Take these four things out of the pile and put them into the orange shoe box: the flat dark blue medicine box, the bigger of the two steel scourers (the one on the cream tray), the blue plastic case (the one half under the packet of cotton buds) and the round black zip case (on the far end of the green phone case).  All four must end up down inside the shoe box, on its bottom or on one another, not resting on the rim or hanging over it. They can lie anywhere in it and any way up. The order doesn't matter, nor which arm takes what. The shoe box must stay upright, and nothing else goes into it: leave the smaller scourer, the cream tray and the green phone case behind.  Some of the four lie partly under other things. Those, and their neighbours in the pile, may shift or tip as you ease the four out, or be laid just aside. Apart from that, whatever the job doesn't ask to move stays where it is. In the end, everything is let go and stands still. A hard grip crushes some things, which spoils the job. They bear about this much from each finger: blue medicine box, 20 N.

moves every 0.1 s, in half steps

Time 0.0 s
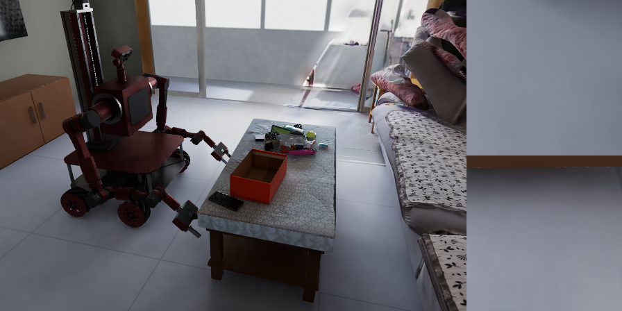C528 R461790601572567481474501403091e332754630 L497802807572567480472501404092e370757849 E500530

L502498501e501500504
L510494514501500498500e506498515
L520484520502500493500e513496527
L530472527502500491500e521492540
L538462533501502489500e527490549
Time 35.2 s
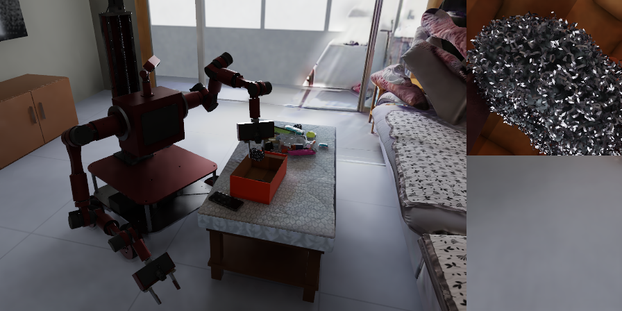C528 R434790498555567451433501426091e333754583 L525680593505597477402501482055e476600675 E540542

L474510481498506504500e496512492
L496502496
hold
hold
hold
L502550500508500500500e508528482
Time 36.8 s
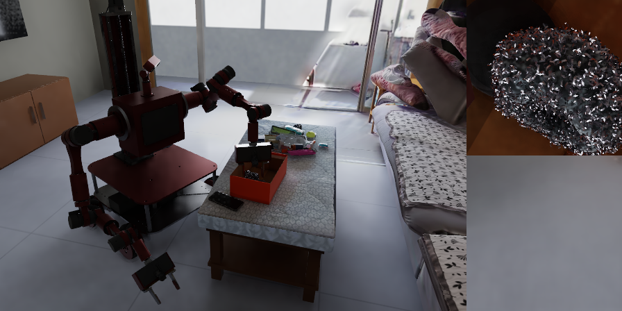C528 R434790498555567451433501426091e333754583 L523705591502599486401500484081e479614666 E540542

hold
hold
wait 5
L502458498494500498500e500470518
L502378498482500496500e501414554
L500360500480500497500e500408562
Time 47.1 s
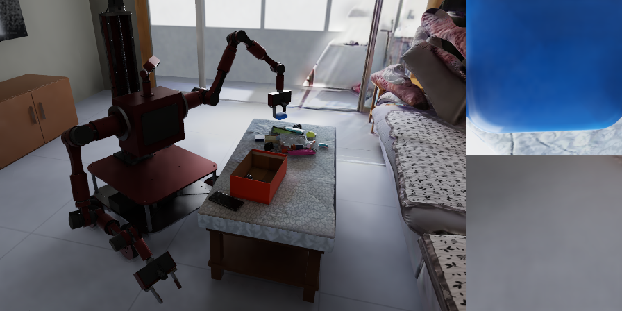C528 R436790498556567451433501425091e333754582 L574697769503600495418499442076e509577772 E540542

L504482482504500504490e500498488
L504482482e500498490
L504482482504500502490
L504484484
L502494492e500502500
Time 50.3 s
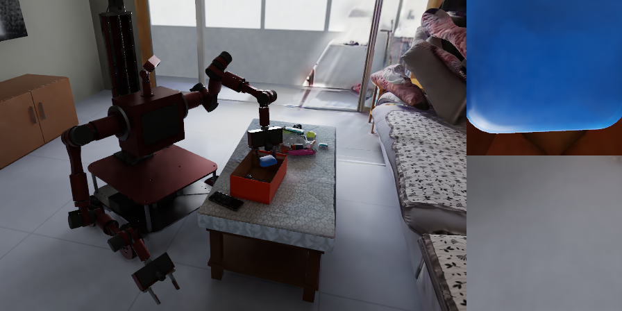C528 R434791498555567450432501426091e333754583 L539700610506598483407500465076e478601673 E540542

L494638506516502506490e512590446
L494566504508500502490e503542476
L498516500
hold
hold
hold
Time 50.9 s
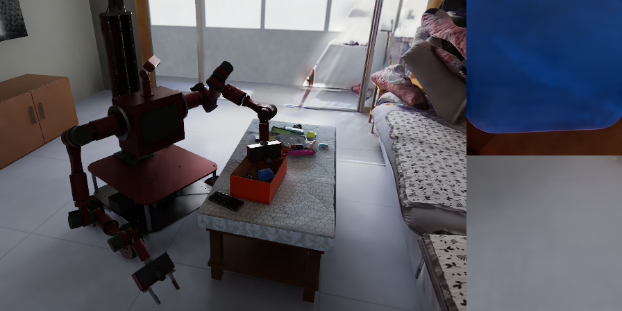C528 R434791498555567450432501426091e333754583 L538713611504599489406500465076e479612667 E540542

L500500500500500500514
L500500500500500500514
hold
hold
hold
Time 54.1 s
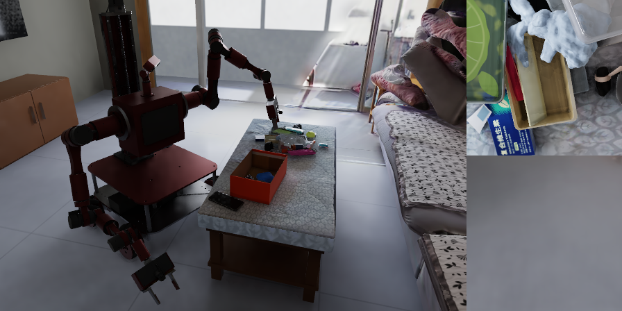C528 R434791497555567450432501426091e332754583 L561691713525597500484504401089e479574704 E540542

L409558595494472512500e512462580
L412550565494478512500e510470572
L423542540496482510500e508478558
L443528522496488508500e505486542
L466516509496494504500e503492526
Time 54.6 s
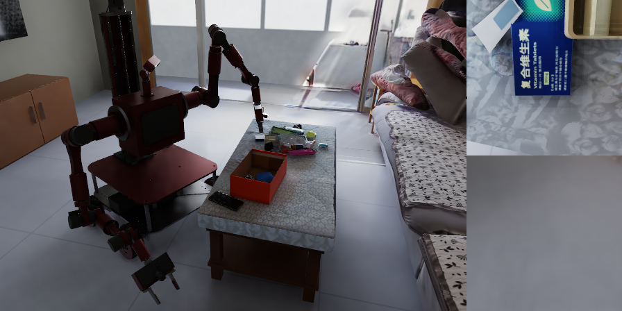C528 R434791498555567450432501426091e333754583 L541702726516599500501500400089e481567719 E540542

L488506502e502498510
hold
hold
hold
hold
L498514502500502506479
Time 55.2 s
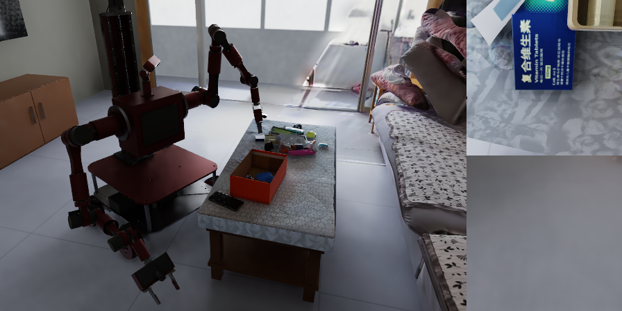C528 R434791498555567450432501426091e333754583 L540703727515599500502499400082e482567720 E540542

L498524502500502510479
L498526502500500510493e533518481
L496524502500500510500e529518477
L496522502502500508500
L498514500
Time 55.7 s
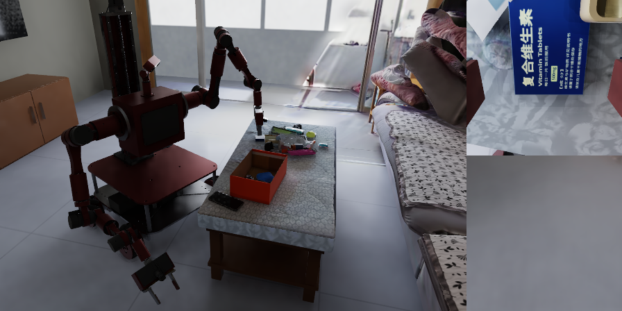C528 R434791498555567450432501426091e333754583 L539709727507600500501500400069e489571717 E540542

L500514500
L502516500
L502514500
L500514500
L500514500
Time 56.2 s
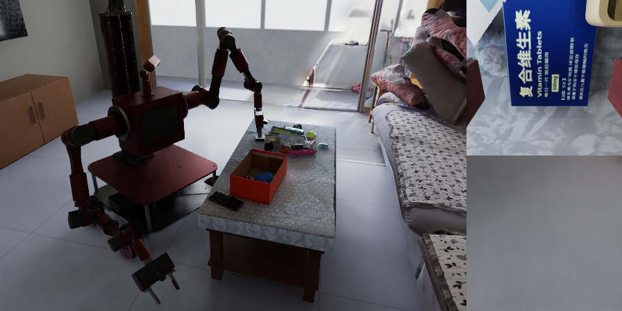C528 R434791498555567450432501426091e333754583 L540712727507600500501500400069e493572718 E540542

L500512500
L500510500
L500508500
L500508500
L502508500
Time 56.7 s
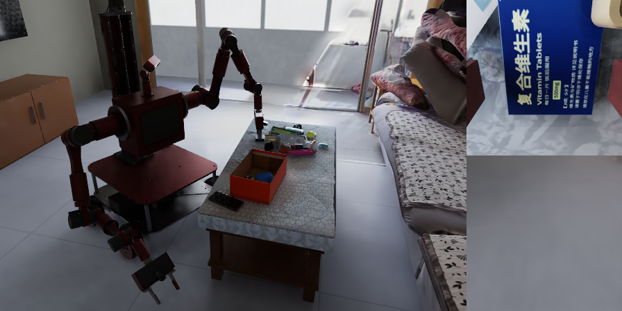C528 R434791498555567450432501426091e333754583 L540714727507600500501500400069e495572719 E540542

L500508500
L500508500
L500506500
L500506500
L500506498
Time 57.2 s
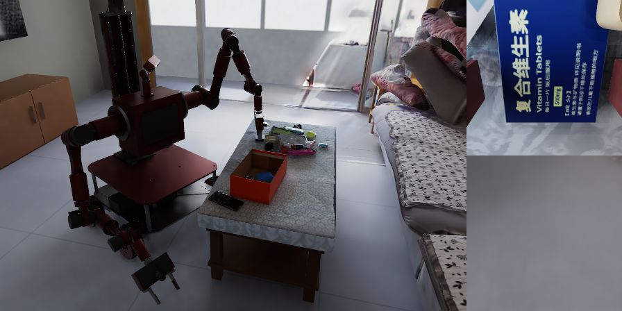C528 R434791498555567450432501426091e333754583 L540716727507600500501500400069e497573720 E540542

L500506498
L500506500
L502506500
L502506500
L500506500
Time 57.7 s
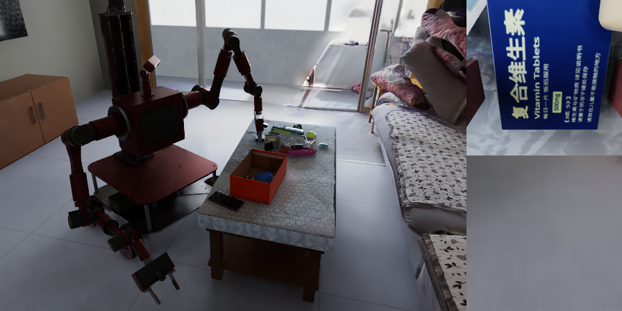C528 R434791498555567450432501426091e333754583 L540718727507600500501500400069e499574721 E540542

L500506500
hold
hold
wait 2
L500500500500502502495
L500500500500500502495
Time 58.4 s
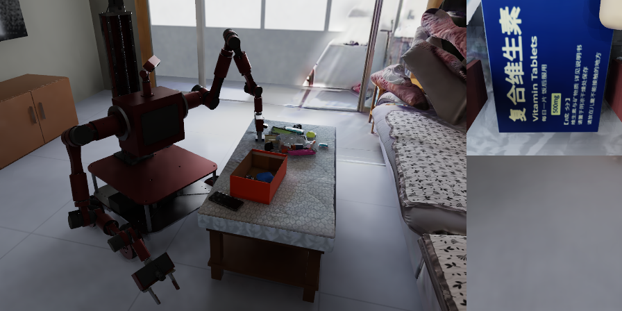C528 R434791498555567450432501426091e333754583 L540718727506600500501500400066e500574721 E540542

L500502500500500500493
L500502500500500500493
L500500500500500500493
L500500500500500500493
L500500500500500500493
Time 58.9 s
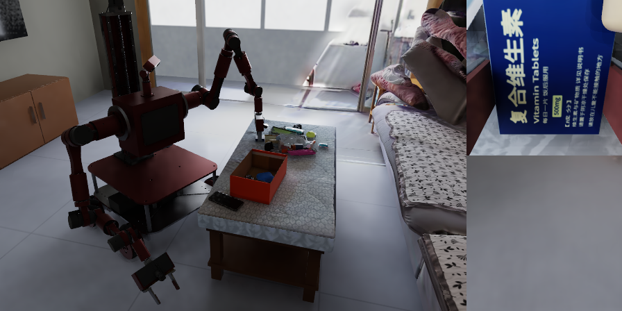C528 R434791498555567450432501426091e333754583 L540718727506600500501500400053e500574721 E540542

L500500500500500500493
L500502500500500500493
L500502500500500500493
L498500500500500500493
L500500500500500500493
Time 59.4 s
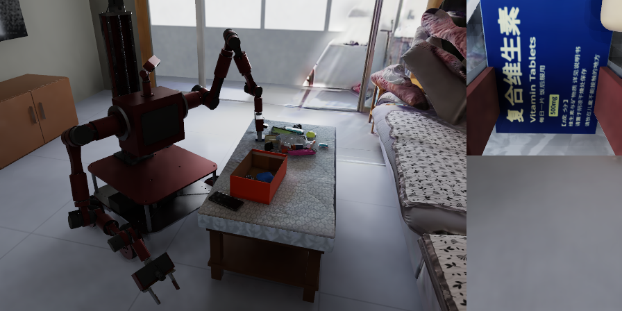C528 R434791498555567450432501426091e333754583 L540718727506600500501500400046e500574721 E540542

L500500500500500500495
L500500500500500500495
L488498500498500500507
L476496501
L474496499
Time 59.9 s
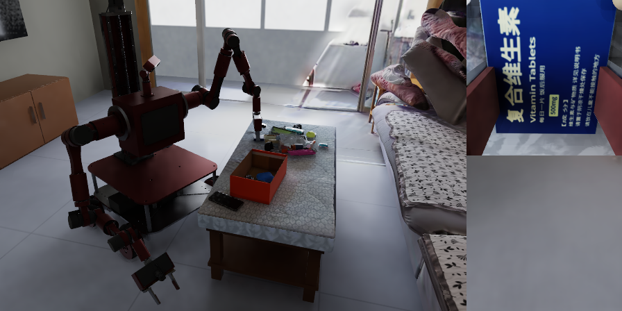C528 R434791498555567450432501426091e333754583 L537718727506600499501499400046e498573723 E540542

L476496501
L476494501
L474496499
L472496499
L480496501
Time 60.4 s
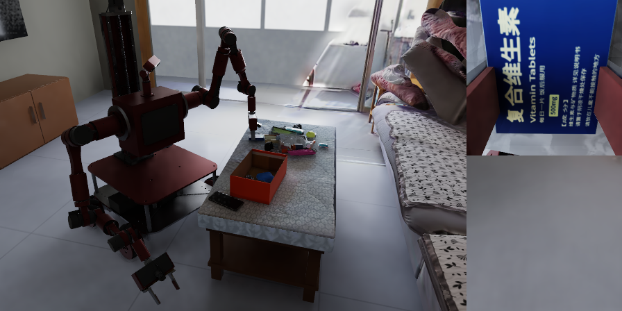C528 R434791498555567450432501426091e333754583 L530717727506600499501499400046e494570724 E540542

L482490501e482490511
L480484501e472488507
L482484501
L488480500
L490476500
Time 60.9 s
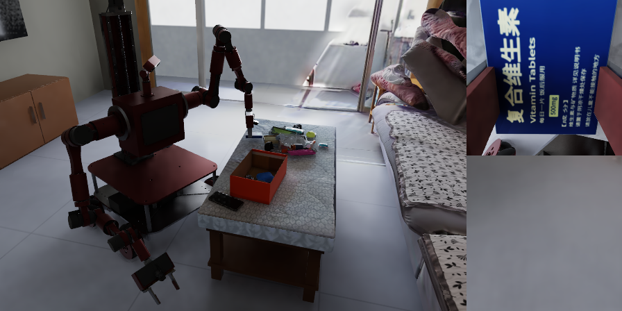C528 R434791498555567450432501426091e333754583 L525712727506600499501499400046e486567724 E540542

L492474500
L494478500
L498478500
L498474500
L498474500
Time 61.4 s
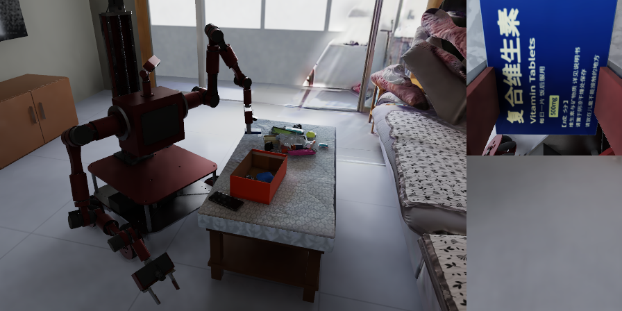C528 R434791498555567450432501426091e333754583 L524706727506600499501499400046e477566720 E540542

L500472500
L500474500
L500488500
hold
hold
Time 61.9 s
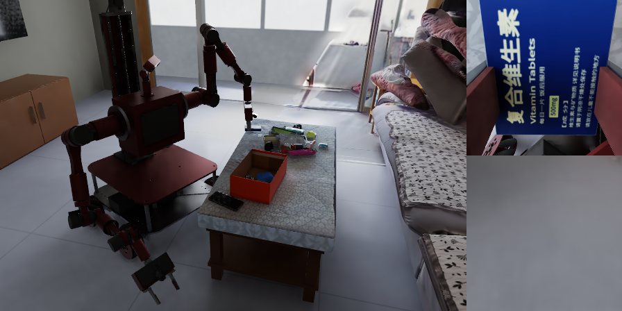C528 R434791498555567450432501426091e333754583 L524702727506600499501499400046e471566718 E540542

hold
L508498500500502500500e500502498
L528490495502508496500e502506488
L552480489506514492500e501512474
L575472474508520490500e503518460
L593464453508526488500e507526448
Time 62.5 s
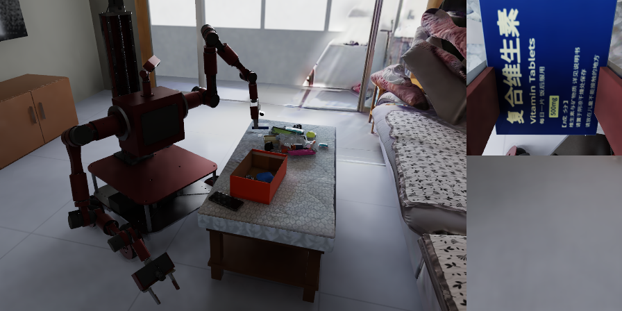C528 R434791498555567451433501426091e333754583 L538696723513599502488504401046e472569711 E540542

L602458425508534488500e504532440
L601454393506542488500e504536434
L588456361504546488500e502540432
L567464326502552492500e500546430
L543472303500556494500e500548432
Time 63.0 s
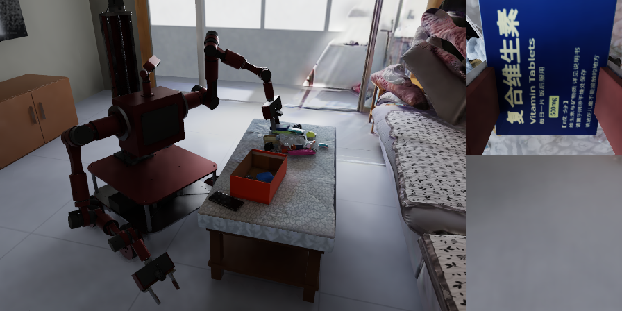C528 R434791498555567451433501426091e333754583 L561684687523597497449510415046e472579694 E540542

L508486286498558498500e496552434
L474496283496558502500e494550442
L446504287494558504500e493548448
L427510308494554506500e493546454
L417514336494548508500e493542460
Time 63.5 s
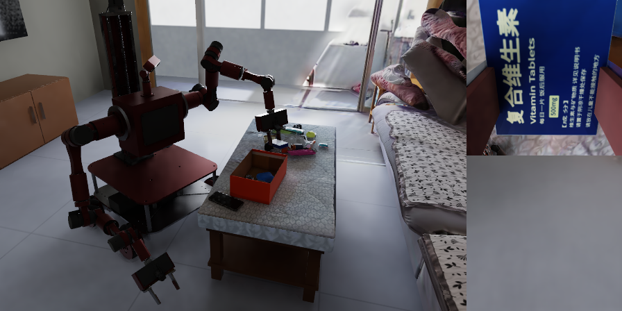C528 R434791498555567451433501426091e333754583 L549683631515597481412504453046e471591680 E540542

L418512370494540508500e493534470
L431512410496528508500e495524478
L459508447498518504500e498516488
L486504482500506502500e498506496
L496502496
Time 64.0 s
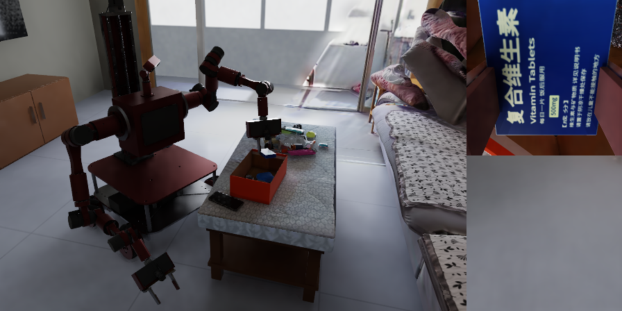C528 R434791498555567451433501426091e333754583 L537685614507597477405499470046e471597675 E540542

hold
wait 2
L500528500506500502500e514512494
L500590500520500505500e547542479
L500632504528502509500e571568470
L498608504522502507500e557560476
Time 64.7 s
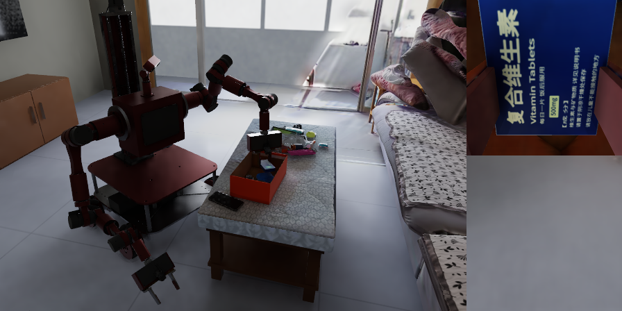C528 R434791498555567451433501426091e333754583 L537704614503600491405500470046e479604671 E540542

L496554504510500504500e524528489
L500512500
hold
hold
hold
L500500500500500500534
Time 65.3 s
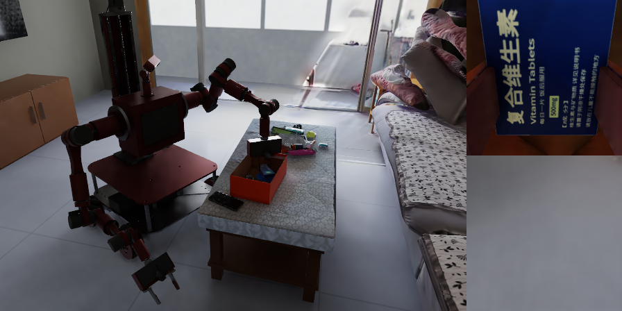C528 R434791498555567451433501426091e333754583 L537707614502600494405500470057e482608670 E540542

L500500500500500500534
L500500500500500500511
hold
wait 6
L502472498494500498500e494476514
L506406496480500495500e479430545
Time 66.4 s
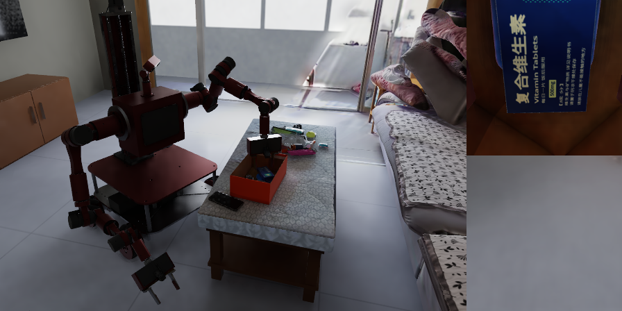C528 R434791498555567451433501426091e333754583 L537702614503599490405500470079e481605672 E540542

L504356498470500491500e466398571
L496384500476500493500e468420561
L498448498490500496500e487468528
L498490500
hold
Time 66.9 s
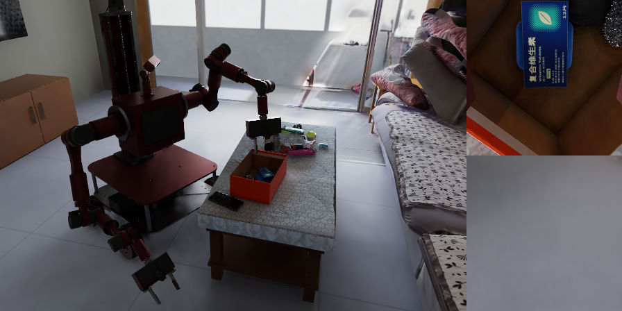C528 R434791498555567451433501426091e333754583 L537684614507597477404500470079e476591682 E540542

hold
hold
hold
hold
hold
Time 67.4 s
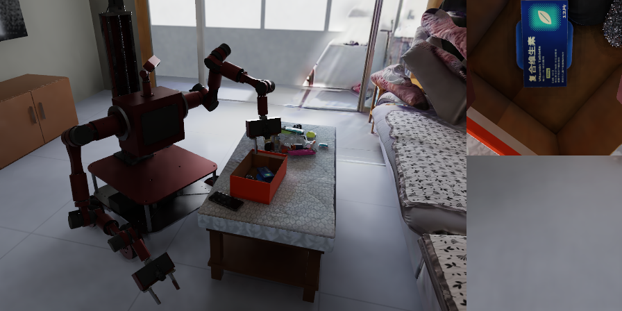C528 R434791498555567451433501426091e333754583 L537684614507597477405500470079e476591682 E540542

hold
hold
hold
hold
hold
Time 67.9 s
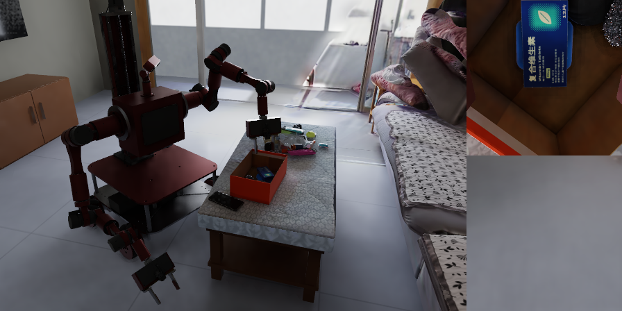C528 R434791498555567451433501426091e333754583 L537684614507597477405500470079e476591682 E540542

hold
hold
hold
hold
hold
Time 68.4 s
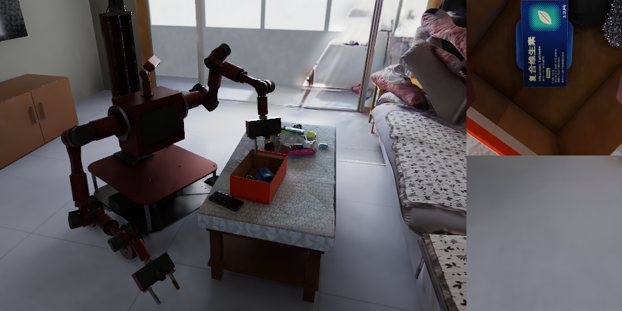C528 R434791498555567451433501426091e333754583 L537684614507597477405500470079e476591682 E540542

done
